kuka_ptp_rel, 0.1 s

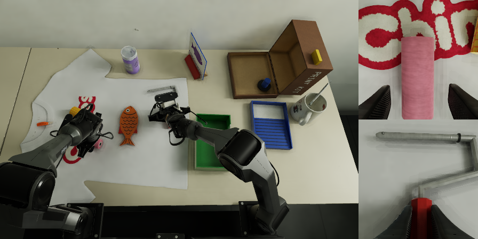R joints 46 123 -75 -78 18 103, 413 21 19, 64 21 -74, 26 -96 -6, 20. L joints -13 95 -47 22 46 -103, 273 301 55, 8 29 -95, 97 -26 0, 61. Camera 2 -1 874, 39 -3 -92, -2 -100 3

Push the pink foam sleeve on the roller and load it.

R: GRIP(4.7)
L: PTP_REL {A1 0.06, A2 0.44, A3 0.36, A4 0.36, A5 -0.85, A6 -0.37}
L: GRIP(59.8)
